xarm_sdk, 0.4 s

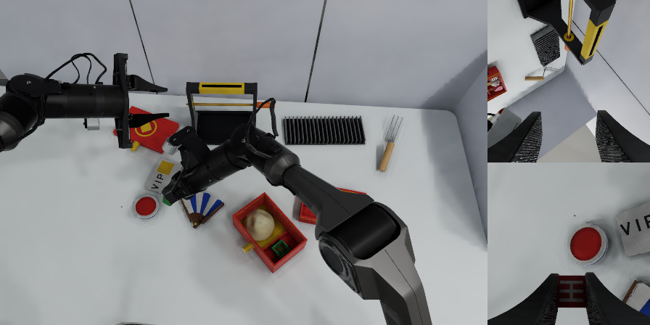R 355 126 103, -9 72 -69, 78 -38 -50, 20. L 470 140 240, 40 -78 -48, 81 6 58, 39. Camera 11 -37 827, 50 2 -87, 5 -100 0
right.set_servo_cartesian([355.1, 125.7, 102.9, -143.9, -32.0, 42.8])
right.set_gripper_position(168)
left.set_servo_cartesian([470.3, 140.5, 239.9, 129.6, 41.4, 55.8])
left.set_gripper_position(335)

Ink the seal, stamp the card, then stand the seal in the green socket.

right.set_servo_cartesian([379.6, 113.1, 126.0, -129.1, -19.8, 24.7])
right.set_gripper_position(0)
left.set_servo_cartesian([471.2, 139.3, 241.9, 128.8, 41.3, 55.0])
left.set_gripper_position(341)
